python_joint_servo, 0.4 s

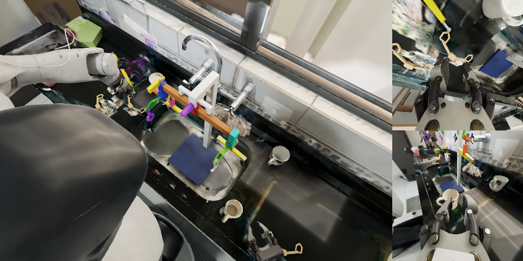R joints -69 14 23 -110 -45 -22 -58, 303 -296 138, 55 83 -9, 84 -55 2, 24. L joints 129 24 -113 -93 -46 33 -42, 430 452 93, 20 1 -98, 50 -86 10, 31. Camera 149 -174 931, 35 28 -89, 62 -78 0
right.servo_j([-1.204, 0.243, 0.399, -1.913, -0.778, -0.386, -1.006])
right.gripper.move(0.024)
left.servo_j([2.246, 0.417, -1.981, -1.626, -0.802, 0.574, -0.727])
left.gripper.move(0.031)

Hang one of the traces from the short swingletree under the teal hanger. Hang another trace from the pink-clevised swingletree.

right.servo_j([-1.214, 0.448, 0.379, -2.063, -0.521, -0.366, -0.760])
left.servo_j([2.493, 0.565, -2.067, -1.354, -1.035, 0.652, -0.769])
left.gripper.move(0.028)
